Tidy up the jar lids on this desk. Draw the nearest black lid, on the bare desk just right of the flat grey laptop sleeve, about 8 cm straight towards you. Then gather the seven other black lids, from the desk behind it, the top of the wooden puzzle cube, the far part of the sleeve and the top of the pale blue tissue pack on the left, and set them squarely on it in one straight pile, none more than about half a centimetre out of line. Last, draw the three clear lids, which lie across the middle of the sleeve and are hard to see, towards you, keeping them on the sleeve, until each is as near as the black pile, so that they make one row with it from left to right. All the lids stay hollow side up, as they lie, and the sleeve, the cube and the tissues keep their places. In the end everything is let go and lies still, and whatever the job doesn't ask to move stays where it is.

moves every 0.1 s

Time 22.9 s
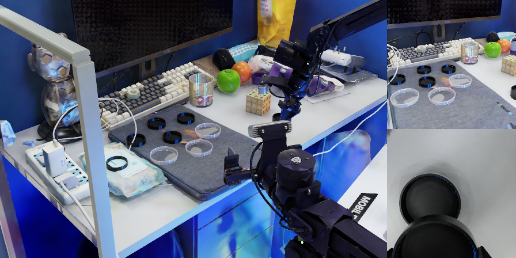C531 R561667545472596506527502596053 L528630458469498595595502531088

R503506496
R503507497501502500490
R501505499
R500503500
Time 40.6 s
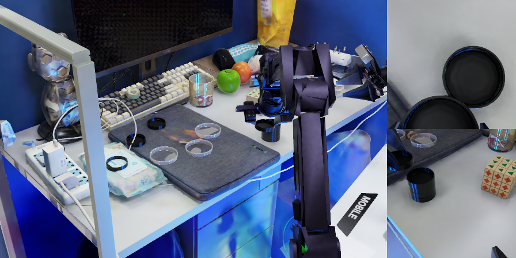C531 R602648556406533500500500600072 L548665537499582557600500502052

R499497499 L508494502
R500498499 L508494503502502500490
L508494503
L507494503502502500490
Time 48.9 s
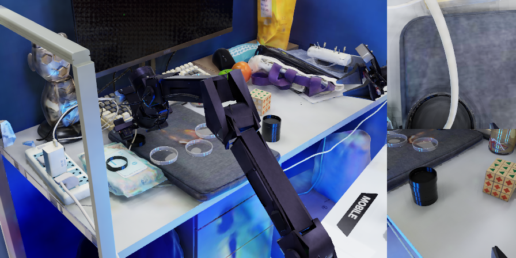C531 R601647556405532500500502600072 L459671530463577551582501558065

L498513503
L498507502
L499504501
L499505500
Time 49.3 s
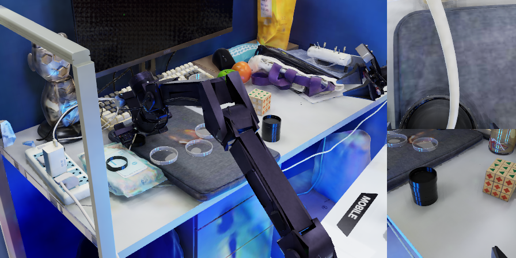C531 R601647556405532500500502600072 L458673531463577552582501558065

L499503500501500500491
L500502500500500500491
L499501500500500500495
hold
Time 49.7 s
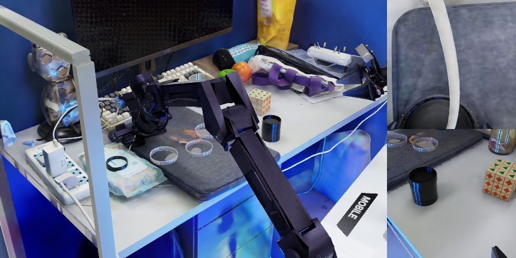C531 R601647556405532500500502600072 L458674531463577552582501558057

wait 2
L500499500500500500491
L500499500500500500491
L500500500500499500495
L500500500500500500495
L500500500500500500495
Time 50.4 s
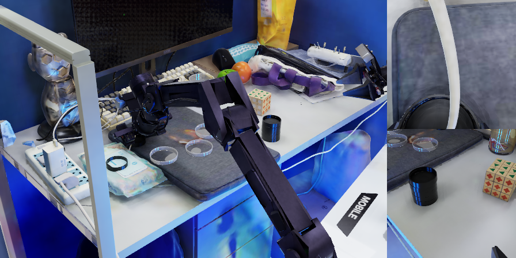C531 R601647556405532500500502600072 L458674531463577552582501558053

L501495499500500500488
L502490498
L510490492
L518490487
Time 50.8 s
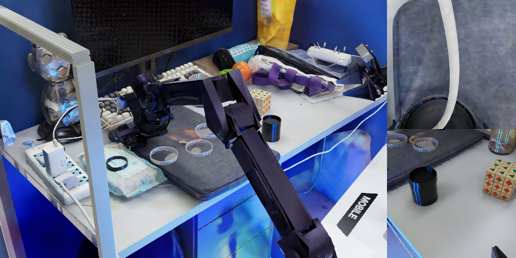C531 R601647556405532500500502600072 L461674528464578550582501558053

L528486493502502501490
L534482500502505501490
L533481503502506501490
L533482504502506501490
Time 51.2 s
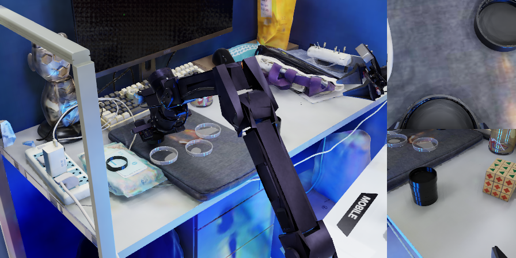C531 R601647556405532500500502600072 L473669527466578553585501553053

L534484505502507501490
L537483507502508501490
L524487506501506501490
L524490505501506501490
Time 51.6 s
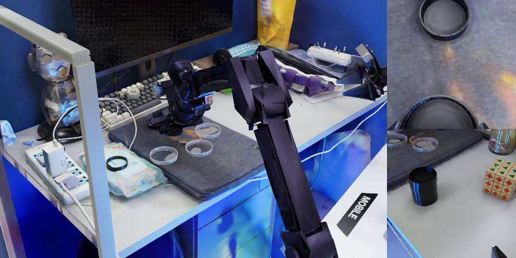C531 R601647556405532500500502600072 L485665529470577556589500546053

L530493503500507500490
L538491505501509501490
L528492505501507501490
L526494505501506500490
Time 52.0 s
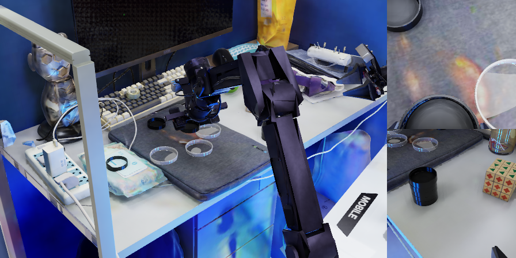C531 R601647556405532500500502600072 L496663531475577558592501538053

L530495504501507500490
L539494505501508501490
L528494505501506501490
L526495504501506501490
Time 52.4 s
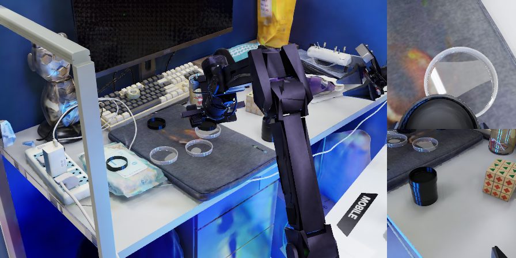C531 R601647556405532500500502600072 L508663532481578560595500530053

L529496503501507500490
L538495504501508500490
L528495504502506500490
L526495504502506500490
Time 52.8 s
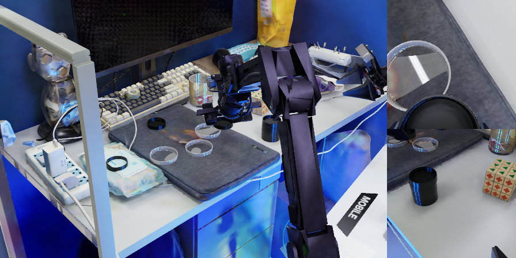C531 R601647556405532500500502600072 L519662534485577562597500523053

L530495504501507501490
L539494505501509501490
L528495503501506501490
L525496502501505500490
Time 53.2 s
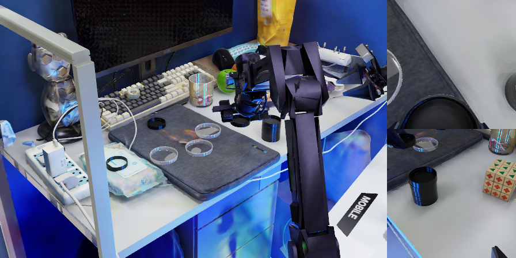C531 R601647556405532500500502600072 L531661535491577563599500514053

L529496502501506500490
L537496504501508500490
L528496503501506500490
L520496502501504500490
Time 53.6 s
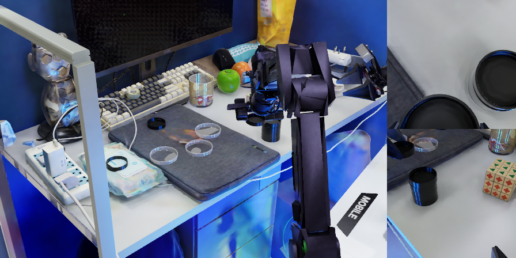C531 R601647556405532500500502600072 L542661536496577564600500507053

L518496502501504500490
L518496502501504500490
L517496502500504500490
L513497502
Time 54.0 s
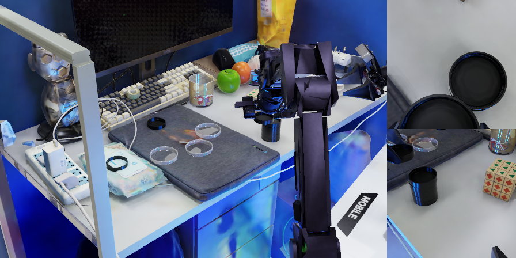C531 R601647556405532500500502600072 L547660537498577564600500502053

L511499501500502500490
L510502500500502500490
L509502500500502500490
L509501500500502500490
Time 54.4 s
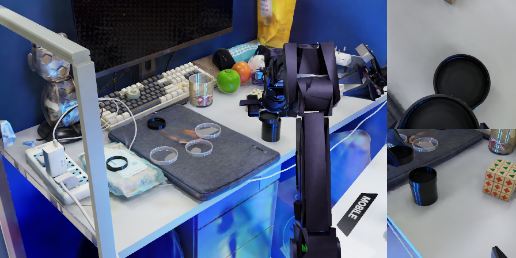C531 R601647556405532500500502600072 L551659538500577564600500500053

L510501501
L507501501
L503501500
hold
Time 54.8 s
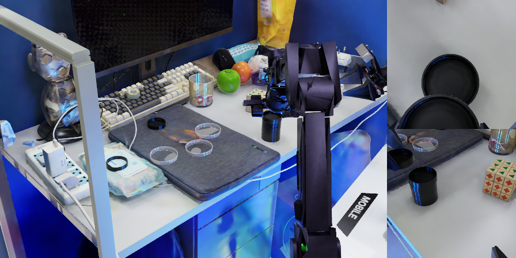C531 R601647556405532500500502600072 L553660538501577564600500499053

hold
L502502509500501500490
L504503517
L505505520
L506506518499502500490
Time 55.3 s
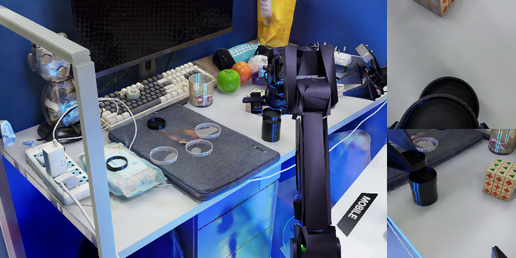C531 R601647556405532500500502600072 L553661544501576565600500498053

L505509513
L504511509
L504509504
L504506502
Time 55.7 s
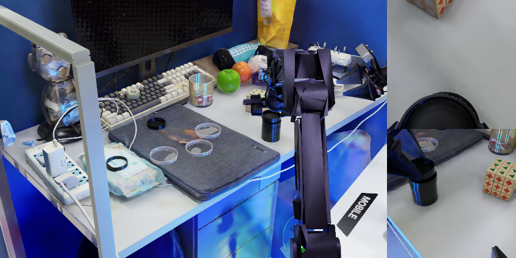C531 R601647556405532500500502600072 L554664547501577564600500498053

L503503501
L502504501
L502504500
L502503500
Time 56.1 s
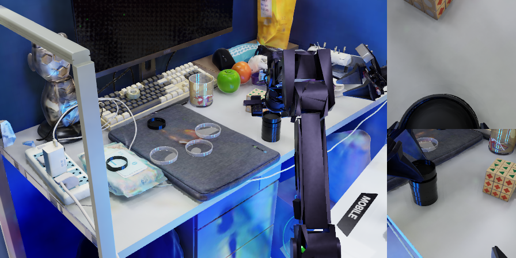C531 R601647556405532500500502600072 L554665547501577564600500498053

L502502500500501500520
L502502500500501500520
L502502500500501500514
L502501500
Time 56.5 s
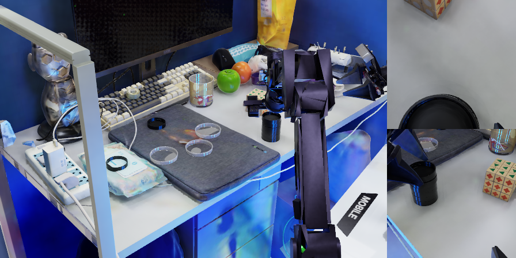C531 R601647556405532500500502600072 L554665548501577564600500497071

hold
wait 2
L500489499
L499478499
L484475499502497501500
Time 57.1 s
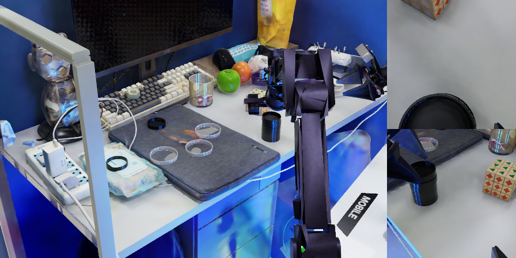C531 R601647556405532500500502600072 L554662547502577564600500497071

L470477498504494501500
L464483497503493501500
L461490497503492501500
L461494497504492501500
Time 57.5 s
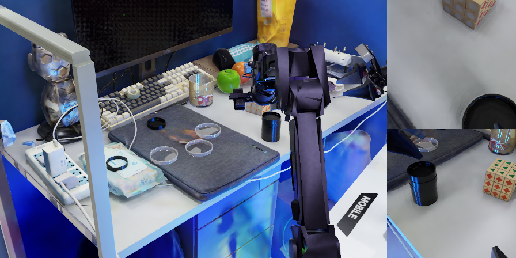C531 R601647556405532500500502600072 L542659546496575566600501505071

L460495498505492501500
L459494498505492502500
L458494498506492502500
L459494498506492502500
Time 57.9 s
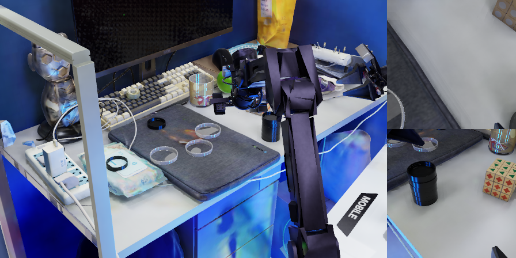C531 R601647556405532500500502600072 L527660545489572569599501515071

L459494499505492502500
L459494499505492502500
L459495498505492502500
L459498497505492501500
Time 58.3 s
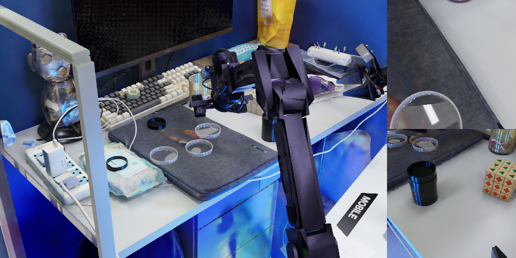C531 R601647556405532500500502600072 L511659544481568571597502525071

L459499497504492501500
L459501498504492501500
L460501498504492501500
L460498499505492501500
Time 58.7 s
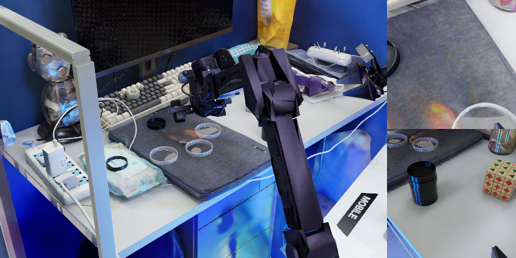C531 R601647556405532500500502600072 L496660542473565571594502534071

L463496499505492501500
L475497500504495501500
L479497500503496501500
L480497500503496501500
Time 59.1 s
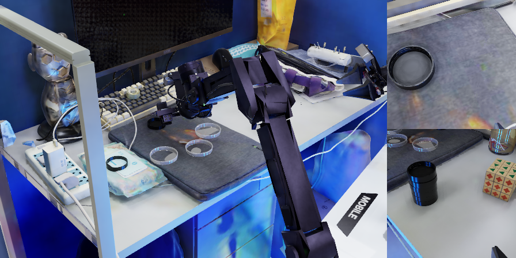C531 R601647556405532500500502600072 L487661541468562571592502540071

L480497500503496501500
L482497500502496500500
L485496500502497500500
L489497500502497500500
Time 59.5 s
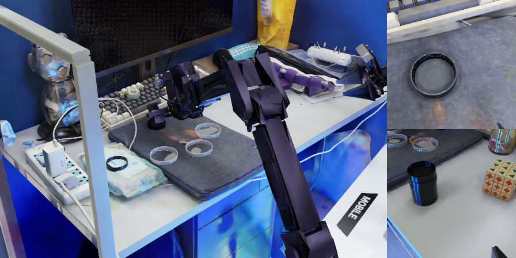C531 R601647556405532500500502600072 L481661540465561571590502543071

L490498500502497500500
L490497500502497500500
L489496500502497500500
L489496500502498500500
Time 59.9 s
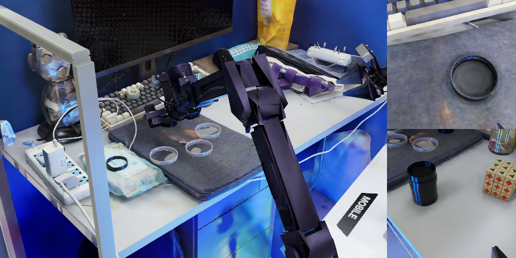C531 R601647556405532500500502600072 L479661540463560571589501545071

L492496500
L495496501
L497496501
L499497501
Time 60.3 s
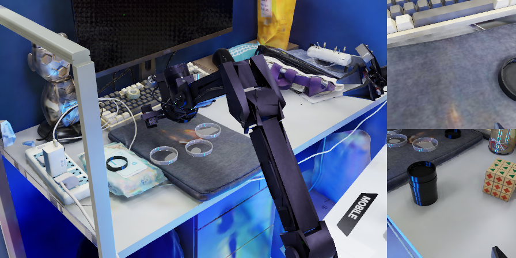C531 R601647556405532500500502600072 L477661540463560571589501546071

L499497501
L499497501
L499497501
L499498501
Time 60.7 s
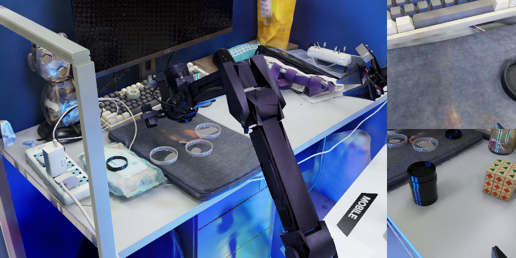C531 R601647556405532500500502600072 L477661540463559571589501546071

hold
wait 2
L507499504500501501500
L515500507501502501500
L526500512501505501500
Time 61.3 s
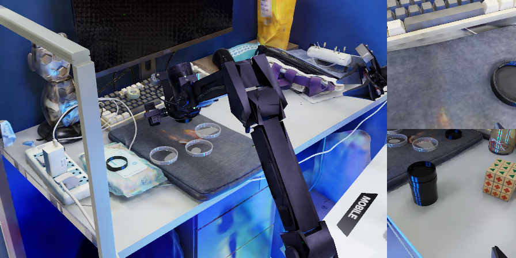C531 R601647556405532500500502600072 L480660542464558573590500544071

L529500512501505501500
L524499510501504501500
L519499507501503501500
L514499506501503501500
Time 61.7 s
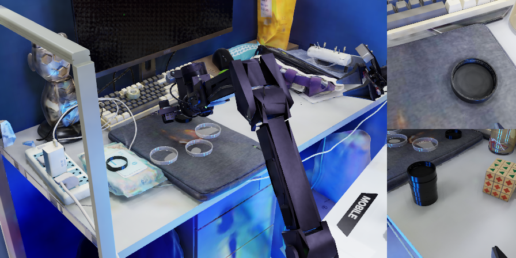C531 R601647556405532500500502600072 L490660547468557576592500538071

L512499505
L511499504500502501500
L509499503
L507500503
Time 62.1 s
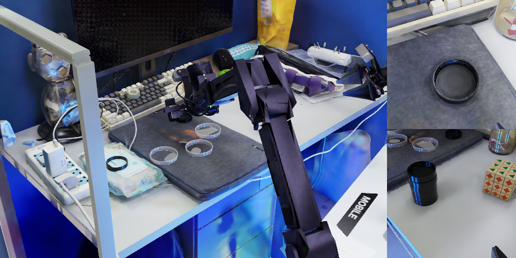C531 R601647556405532500500502600072 L494660548470557577593500536071

L506500502500501501500
L507500503
L507500503500501501500
L505501501
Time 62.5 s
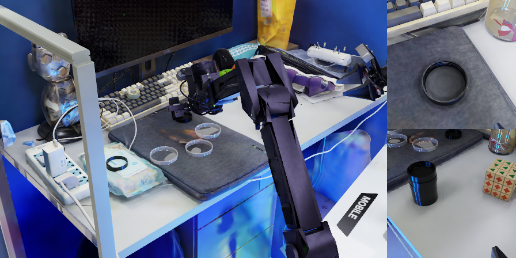C531 R601647556405532500500502600072 L496660550471556578594500534071

hold
hold
L499502499
L499502499
hold
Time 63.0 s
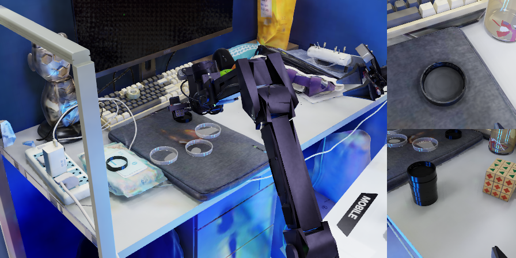C531 R601647556405532500500502600072 L496660550471556578594501534071

hold
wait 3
L497505510500500500493
L493509520500500500493
L491512526
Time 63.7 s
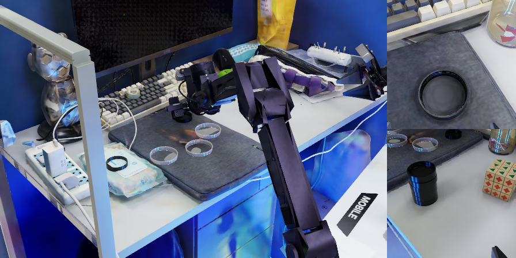C531 R601647556405532500500502600072 L494662555471556578594501535065

L490512527
L491513524
L492515520
L494517512
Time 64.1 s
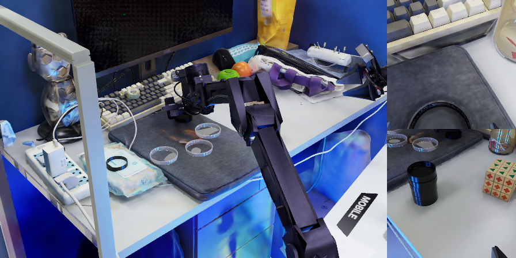C531 R601647556405532500500502600072 L491668564471556578594501535065

L497518506
L498513502
L499506502
L499500502
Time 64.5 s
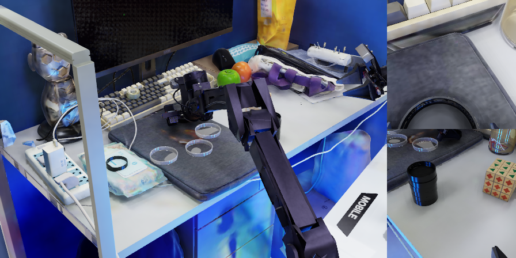C531 R601647556405532500500502600072 L491674565471557577594501535065

L499501501
L499501500501501500491
L499500500500501499491
L499499500500500500495
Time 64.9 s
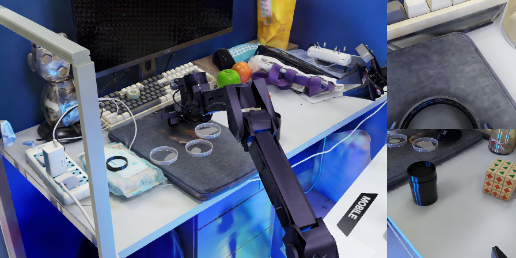C531 R601647556405532500500502600072 L490674565471556577594501535057

hold
hold
hold
L500499500500500500491
L500499500500500500491
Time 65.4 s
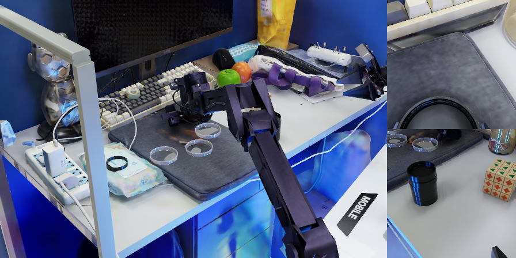C531 R601647556405532500500502600072 L490674565471556577594501535053

L500499500500500500495
L500499500500500500495
L500499500500500500495
L503489497500501500488
L505479494
L517475490501503500490
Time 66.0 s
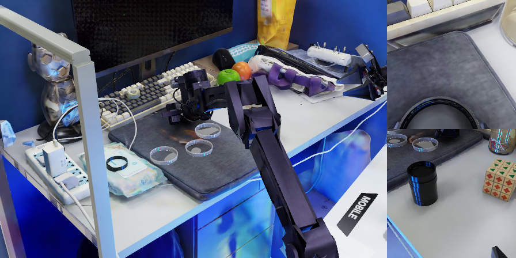C531 R601647556405532500500502600072 L491671563471558577594501535053

L528476488502505500490
L533481489502506500490
L534484490502507500490
L533486488502506500490
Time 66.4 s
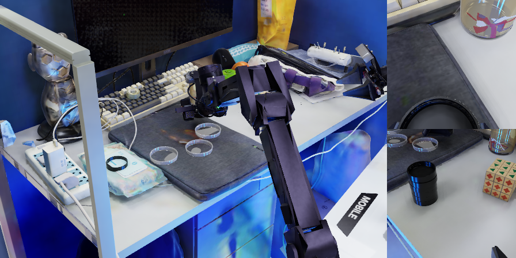C531 R601647556405532500500502600072 L504666557477558578596501528053

L534488488502507501490
L536488488502507501490
L536488488502507500490
L536488488502507500490
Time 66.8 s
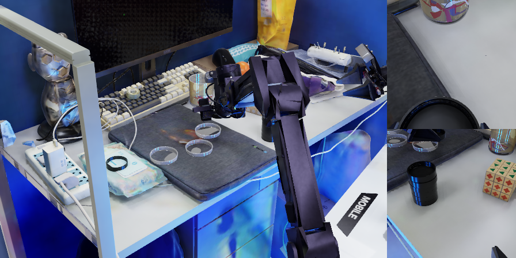C531 R601647556405532500500502600072 L518663552484558580598501520053

L535488488502506500490
L536489487502506500490
L535489487502506500490
L534490487502506500490
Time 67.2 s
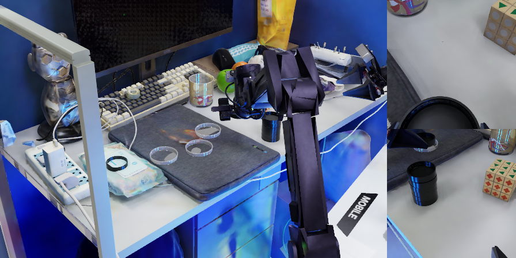C531 R601647556405532500500502600072 L532661546490558581599501511053

L534491487502506500490
L532491488502506500490
L521493492502504500490
L516493494501503500490
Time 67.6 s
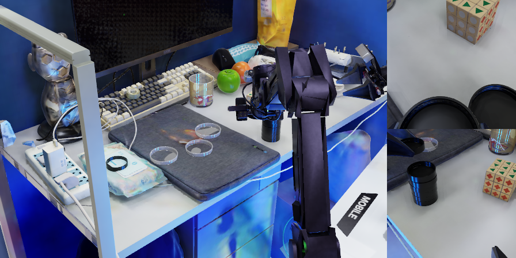C531 R601647556405532500500502600072 L543659542496557582600500504053

L516494494
L517495493501503500490
L514497494
L509497496
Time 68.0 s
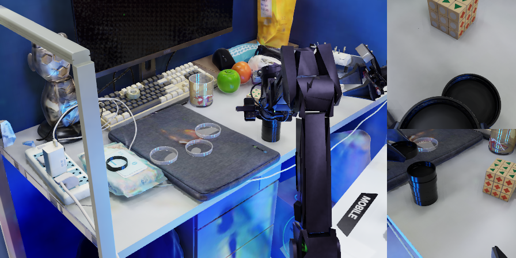C531 R601647556405532500500502600072 L548658540499557582600501501053

L508495497501501500490
L507495497
L507496497501501500490
L507498497
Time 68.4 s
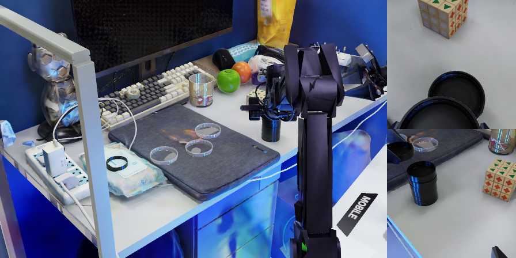C531 R601647556405532500500502600072 L551657539500557582600501499053

L507498498
L503497499
L501497500
L499497501
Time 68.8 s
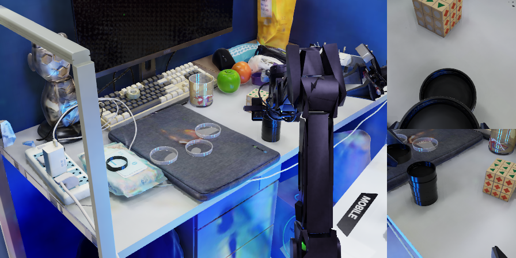C531 R601647556405532500500502600072 L553657538501557582600501498053

L499497501
L499497501
L499498500
hold
hold
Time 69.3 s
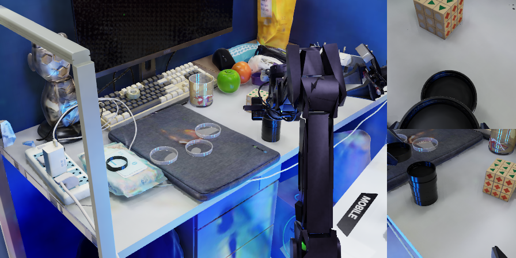C531 R601647556405532500500502600072 L553656538500556583600501499053

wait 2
L502501509500501500490
L505503518
L507507522499502500490
L508512519498502500490
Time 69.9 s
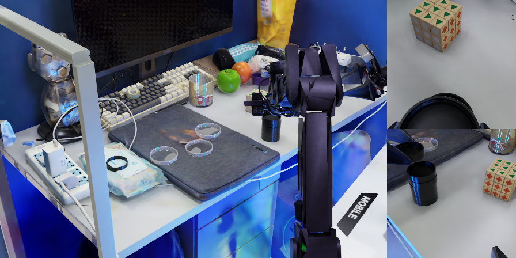C531 R601647556405532500500502600072 L554656545501555584600501498053

L506513514
L505514510
L503513505
L502510503
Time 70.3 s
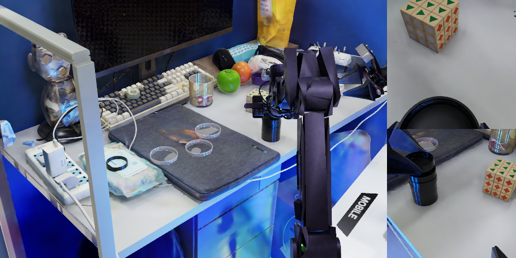C531 R601647556405532500500502600072 L555660548501556583600501498053

L502506502
L502506501
L502505500
L502506500
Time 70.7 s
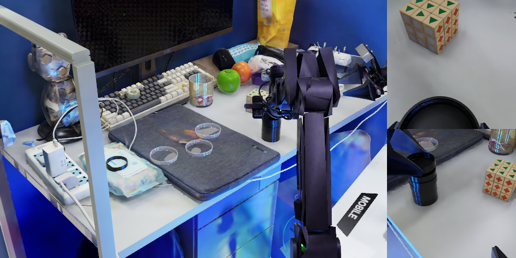C531 R601647556405532500500502600072 L555660548501555583600501498053

L502506500499501500520
L502505500499501500520
L502505500499501500514
L501505500
